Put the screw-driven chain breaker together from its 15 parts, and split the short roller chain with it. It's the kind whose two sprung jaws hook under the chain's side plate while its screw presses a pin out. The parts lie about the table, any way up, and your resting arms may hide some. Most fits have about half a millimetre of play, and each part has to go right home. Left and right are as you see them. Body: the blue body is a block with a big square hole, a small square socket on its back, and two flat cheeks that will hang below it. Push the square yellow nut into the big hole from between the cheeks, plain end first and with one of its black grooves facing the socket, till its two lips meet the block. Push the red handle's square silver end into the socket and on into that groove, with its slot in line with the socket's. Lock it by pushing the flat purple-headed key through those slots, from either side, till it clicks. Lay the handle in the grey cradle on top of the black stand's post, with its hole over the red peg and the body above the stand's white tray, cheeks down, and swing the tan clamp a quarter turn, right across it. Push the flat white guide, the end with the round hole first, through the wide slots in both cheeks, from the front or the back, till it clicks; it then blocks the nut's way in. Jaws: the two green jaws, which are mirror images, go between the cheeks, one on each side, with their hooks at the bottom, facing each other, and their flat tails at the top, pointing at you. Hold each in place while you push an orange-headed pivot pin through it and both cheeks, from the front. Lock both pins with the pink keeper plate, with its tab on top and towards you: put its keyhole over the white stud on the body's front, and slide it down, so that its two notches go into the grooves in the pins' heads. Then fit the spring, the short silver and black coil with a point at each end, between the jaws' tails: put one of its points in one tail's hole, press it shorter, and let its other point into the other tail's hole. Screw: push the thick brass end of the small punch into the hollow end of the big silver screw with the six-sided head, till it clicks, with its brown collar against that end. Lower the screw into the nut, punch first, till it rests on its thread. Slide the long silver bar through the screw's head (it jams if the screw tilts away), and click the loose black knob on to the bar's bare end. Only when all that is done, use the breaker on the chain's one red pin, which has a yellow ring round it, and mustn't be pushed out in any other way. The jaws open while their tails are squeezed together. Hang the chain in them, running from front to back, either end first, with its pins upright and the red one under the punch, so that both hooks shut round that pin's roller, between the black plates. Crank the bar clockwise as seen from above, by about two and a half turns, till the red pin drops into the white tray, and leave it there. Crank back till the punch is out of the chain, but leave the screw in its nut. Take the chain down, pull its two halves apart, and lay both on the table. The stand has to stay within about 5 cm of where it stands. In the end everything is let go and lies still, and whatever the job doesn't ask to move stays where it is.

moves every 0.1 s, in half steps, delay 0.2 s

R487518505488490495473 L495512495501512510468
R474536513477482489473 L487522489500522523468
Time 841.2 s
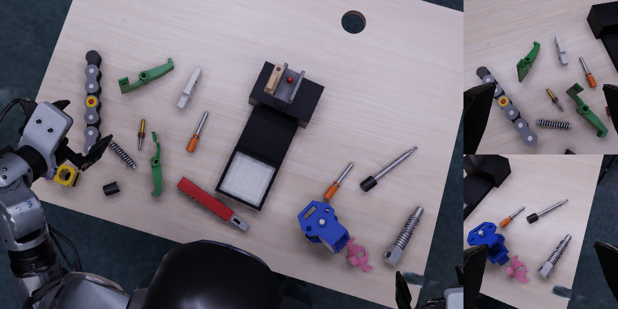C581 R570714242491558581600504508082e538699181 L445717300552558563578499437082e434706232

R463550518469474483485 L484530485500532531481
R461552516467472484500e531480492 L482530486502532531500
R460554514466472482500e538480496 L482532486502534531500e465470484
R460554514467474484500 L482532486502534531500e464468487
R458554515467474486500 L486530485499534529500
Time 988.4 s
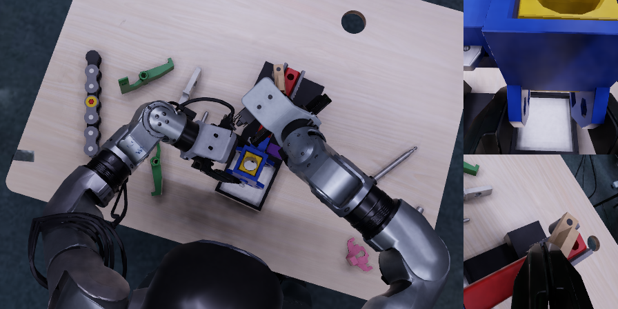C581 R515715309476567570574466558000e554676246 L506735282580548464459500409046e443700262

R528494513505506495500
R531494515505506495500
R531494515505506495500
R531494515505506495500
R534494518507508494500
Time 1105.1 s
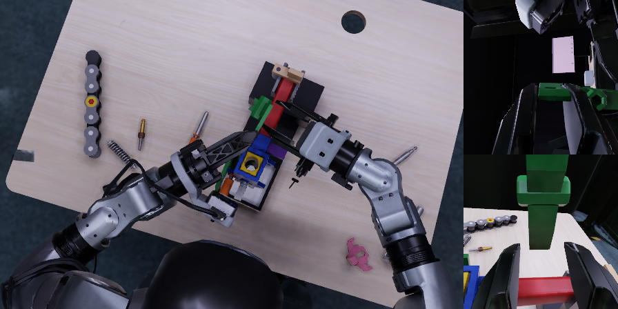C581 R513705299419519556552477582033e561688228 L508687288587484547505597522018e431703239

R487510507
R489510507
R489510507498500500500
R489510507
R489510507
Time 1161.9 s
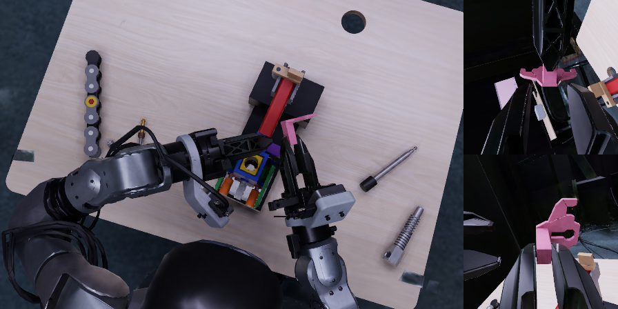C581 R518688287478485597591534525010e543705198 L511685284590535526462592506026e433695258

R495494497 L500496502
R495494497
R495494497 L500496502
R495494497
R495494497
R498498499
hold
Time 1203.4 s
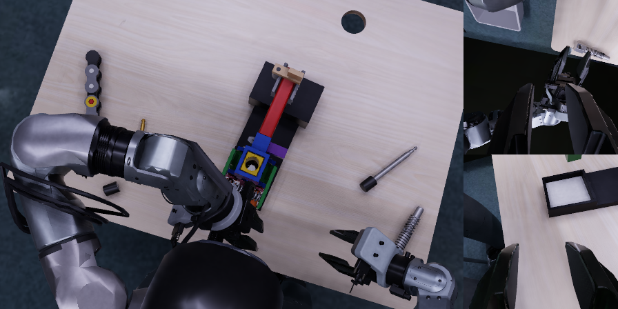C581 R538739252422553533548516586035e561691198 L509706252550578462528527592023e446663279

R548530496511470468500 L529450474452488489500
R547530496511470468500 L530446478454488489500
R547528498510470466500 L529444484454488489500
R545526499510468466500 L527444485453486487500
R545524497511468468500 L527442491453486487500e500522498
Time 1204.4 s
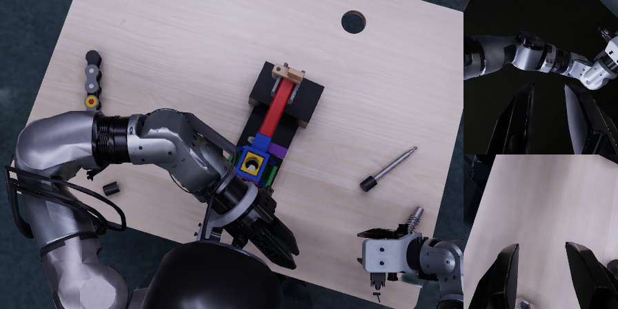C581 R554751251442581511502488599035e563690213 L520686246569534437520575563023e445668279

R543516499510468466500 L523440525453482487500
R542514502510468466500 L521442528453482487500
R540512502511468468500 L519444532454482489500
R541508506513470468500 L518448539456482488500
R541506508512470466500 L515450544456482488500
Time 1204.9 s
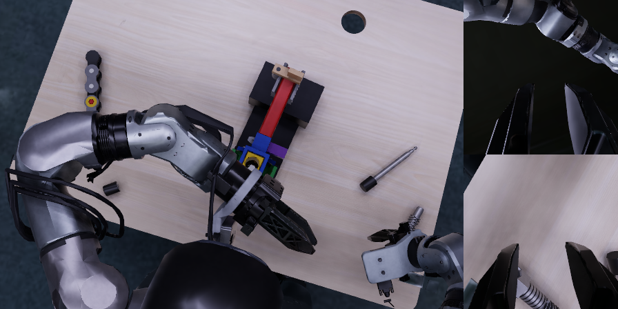C581 R560755250460591505474483595035e564688216 L525676250579509439519590538023e444671278

R542506512514470466500 L514452548455480487500
R540506511512468466500 L511456551456480488500
R540506511512470466500 L509458553456480488500
R537504509514470466500 L506464558456480488500e496524493
R538502511514470467500 L504468563456478488500e496526491
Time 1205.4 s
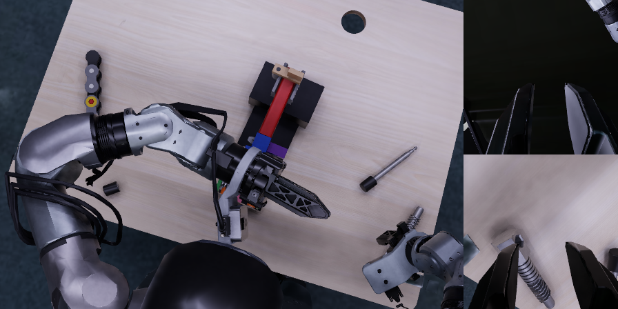C581 R567758250480598505448485584035e566686214 L528669260587487452522597512023e443674277

R539498515514468467500 L500472566458478488500
R537496515514470466500 L500472566460478488500
R534496512514470466500 L496480567458478488500
R531492517514472467500 L492488568458478490500
R529488517512476472500 L487494571458476490500
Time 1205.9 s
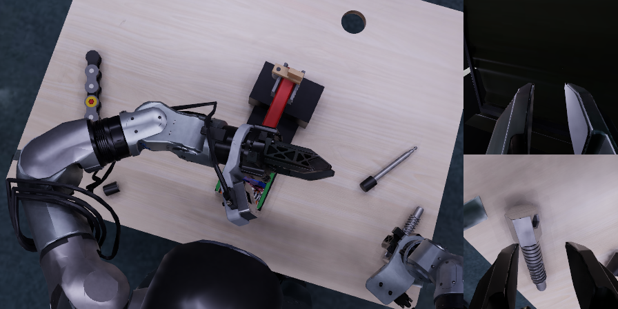C581 R571760250499599511427492568035e567685211 L528665273592470474528595487023e442678275

R525488516511482479500 L486498574458476490500
R519490512507490486500 L483504572458476490500
R517490510506496490500 L481508573458476490500
R517492510505500495500 L476516570460476489500
R518492508503502495500 L472520569461474491500
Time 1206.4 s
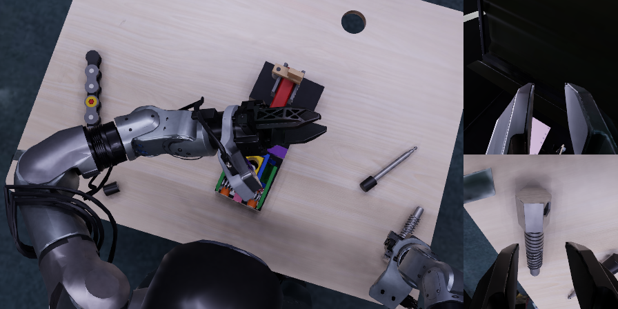C581 R573759251510598517417499555035e567685208 L526667288592462501536586465023e440682273

R518492508 L470526568461474491500
R518492508501502496500 L470526568461474491500e492524484
R518492508 L466534562461474491500e491528480
R518492508503502495500 L461542559461474493500
R518492508503502495500 L460544555463474493500
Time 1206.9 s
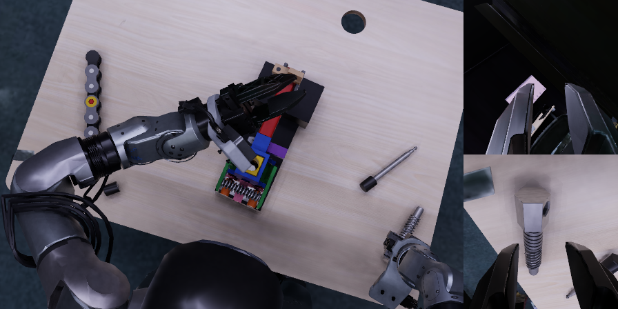C581 R573759251510598518416499555035e567684208 L520675301588463530548572450023e438685270

R519492510503502495500 L458546554463474491500
R517492508503502495500 L472528536476482494500
R518492508503502495500 L471532530476482494500
R519492510503502495500 L464542530472480495500
R518492508503502495500 L469538524476484496500
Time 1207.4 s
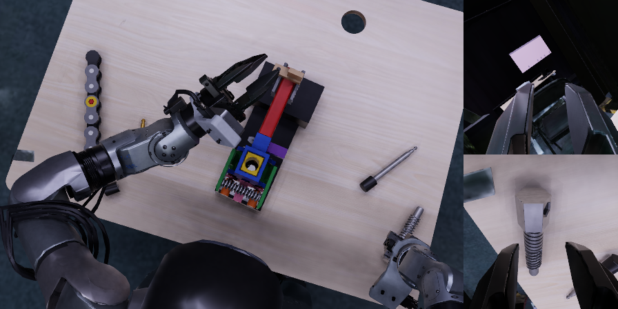C581 R573759251510598518416499555035e567684208 L513685311579471553559558443023e436689266

R518492508503504495500 L467538523476482496500
R519490510503504495500 L459548525474480494500
R517492508503502495500 L464544520476482496500
R517492508503502495500 L462544520476482496500
R517492508503502495500 L459548517474480494500
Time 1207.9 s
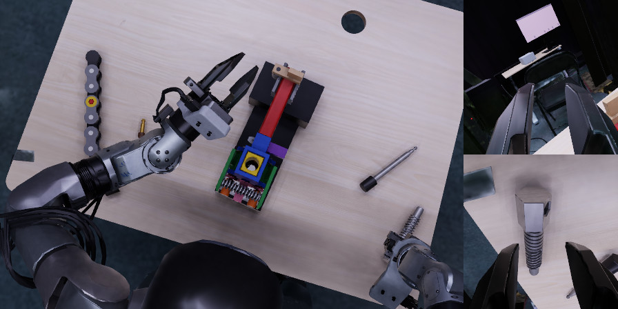C581 R573759251511598518416499555035e567684208 L505697316571482568567546442023e434692263

R517492508 L463544516476482496500e495516479
R517492508503502495500 L461546510476482496500e494518475
R517492508 L460554504474482496500
R517492508 L461548502479482497500
R517492508 L461552500476482496500
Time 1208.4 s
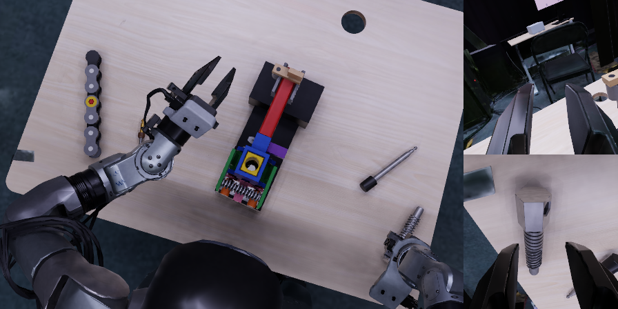C581 R573759251511598518416499555035e567684208 L497708318561494579576535445023e432694259

R517492508 L456558499474480496500
R514492507 L458554498476482496500
R512494505 L457554492476482496500
R507496504 L455558487474480496500
R505496505 L457556484476480496500
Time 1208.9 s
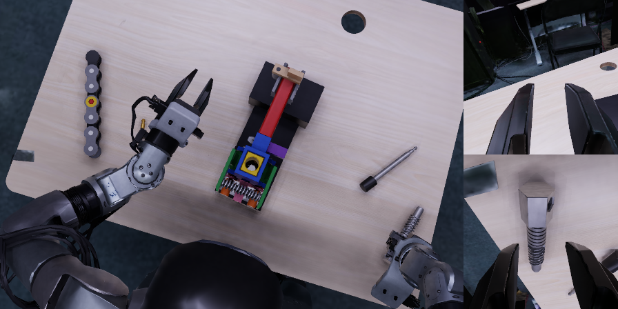C581 R574759251512598518416500555035e567684208 L488721318549509587583525450023e431696254

R505496505 L458554480477480498500
R505498505 L455558476477480498500
R505498505 L456558474477480498500e494512467
R505496505 L454558472476480496500e496512466
R503498503 L453558471475480498500
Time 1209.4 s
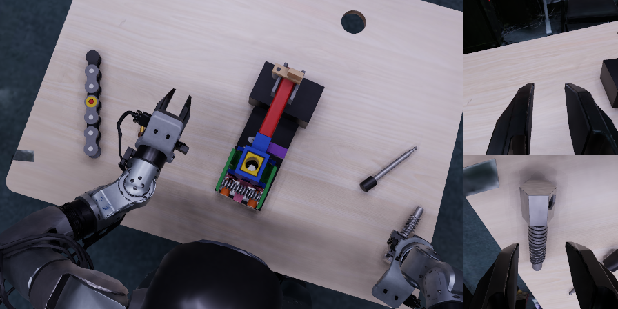C581 R575759251512598518417500555035e567684208 L478734313536525590590517459023e429698250

R503498503 L454558472477482498500
R503498503 L458558463477482498500
R503498503 L458556455477482498500
R503498503 L461550452479482497500
R503498503 L472538462483486498500
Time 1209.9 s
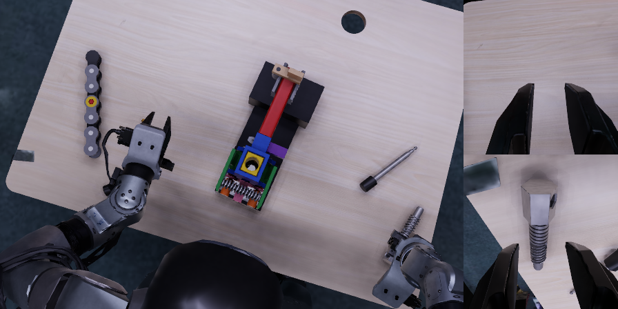C581 R575759251512598518417500555035e567684208 L468746307524540588595511470023e428700244

R503498503 L478532469487488497500
R503498503 L479528472487490499500
R503498503 L481528472487490499500
R503498503 L483524475489492499500e501504479
R503498503 L486522477491494498500e501506479
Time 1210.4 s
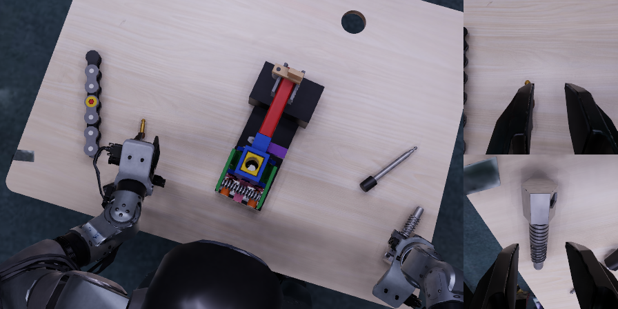C581 R575759251513597518417500555035e567684208 L462754300516550585597508478023e428700239

L487518483494496500500
L492512485496498499500
L496512484494498500500
L496512483494498500500
L496512483494498500500
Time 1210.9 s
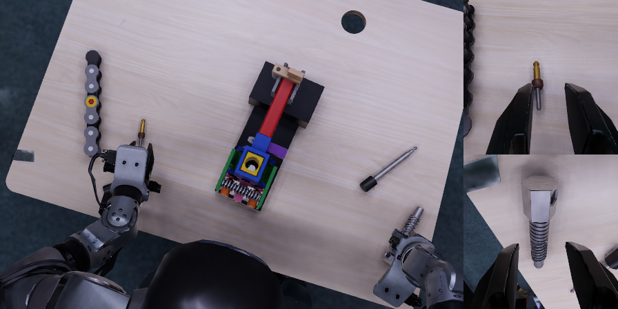C581 R575758252513597519417500555035e567684209 L459757297512553584598507482023e428701237

L496512483493496498500
L496510484495498497500
L497510486
L499508490
L502506491
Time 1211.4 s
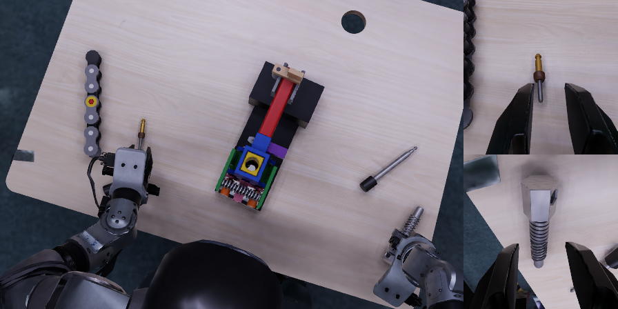C581 R575758252513597519417500555035e567684209 L458758296511555583598507483023e428701236

L502504491
L502502491
L502502491
L502504491
L502504491
L500504492
L500504492
L502504491
L500504492
L500504492
L500504492
L502504491
L502502491
L502502491
L502502493
L502502493
L500504494
L502504493
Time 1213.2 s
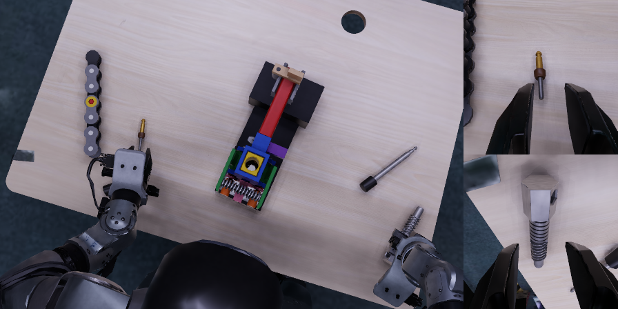C581 R575758252513597519417500555035e567684209 L458759296511555583598507483023e428701236

L500504494
L500502494
L500502494
L502502493
L497508488496498499500
L494512485494496500500
L491516482494496500500
L491516482494496500500
L492514484494496500500
L494512485494496500500
L494512485494496500500
L494512485494496500500
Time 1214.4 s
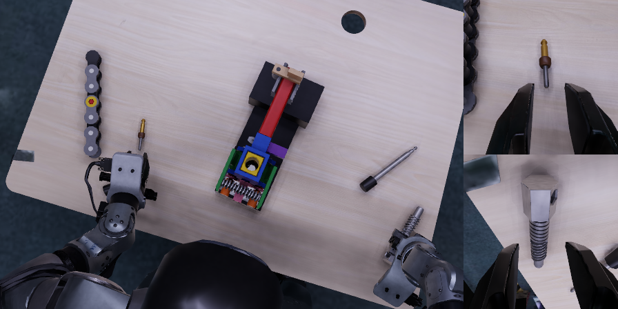C581 R575758252513597519417500555035e567684209 L456761294508558581599506485023e428701235

L495512487
L497510488
L498508490
L500504492
L500504492
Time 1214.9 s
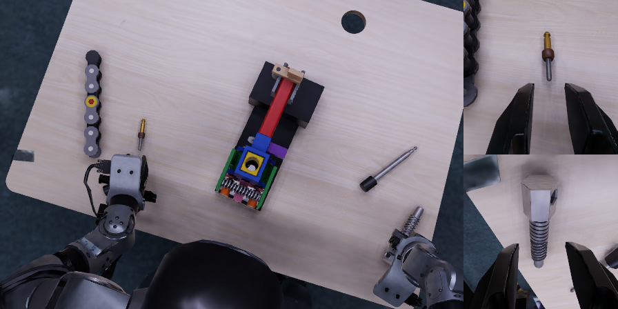C581 R575758252513597519417500555035e567684209 L455762293507559580599506487023e428701235

L500504492
L500502494
L500502494
L500502494
L501502496
L501502496
L501502496
L500502494
L500502494
L501502496
L501502496
L501502496
L500502494
L500502494
L500502494
L501502496
L501502496
L501502496
L500502494
L500502494
L501500496
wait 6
R503516503
R505528505
R509528502
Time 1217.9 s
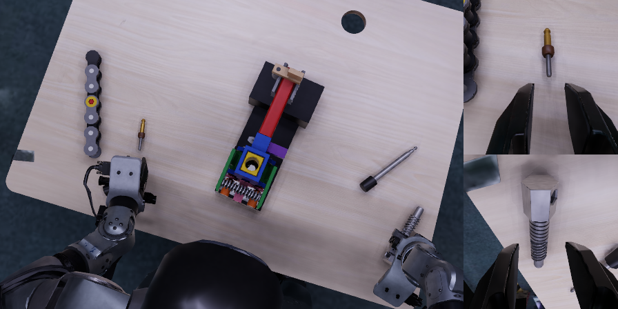C581 R575758252513597519417500555035e567684209 L455762292507560580599506487023e428701234

R508526498
R504526499
R502526501
R504522499
R503516497
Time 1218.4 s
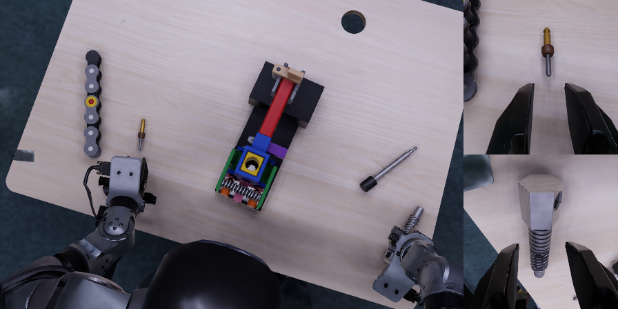C581 R577764254513597519417500556035e566687212 L455762292507560580599506487023e428701234

R501514498500500500500
R500514500
R500514500
R500516500
R501514498
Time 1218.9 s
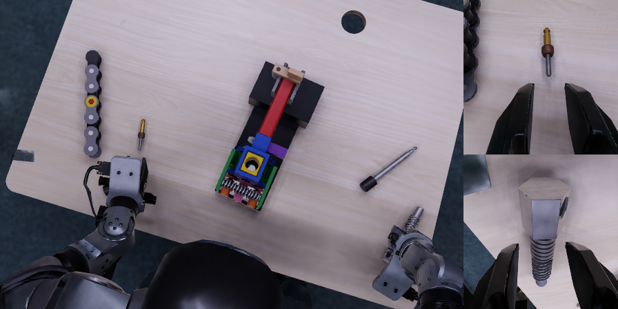C581 R577767254513597520417499556035e564689214 L455762292507560580599506487023e428701234

R500510498
R499506496
R496504499500498500465
R496504499500498502465
R495504497498498500479
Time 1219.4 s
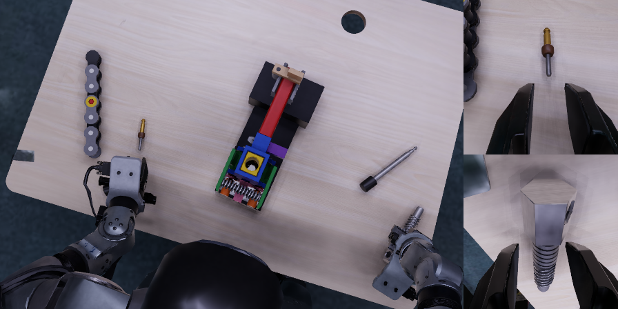C581 R578768254513597520417500556028e564689215 L455762292507560580599506487023e428701234

R495504497498500500481
R495504497498500500481
R495504497498500500481
R495504497
R495504497
R495504497
R495504497
R495504497
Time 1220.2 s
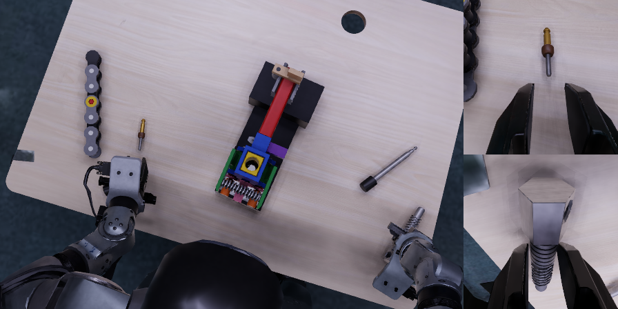C581 R578768254513597520417500556020e564689215 L455762292507560580599506487023e428701234

R495504497
R496502499
R495504497
R495504497 L501510512
R497504497 L502516524502498500500
R497504497 L501516520
R495504497 L499514519
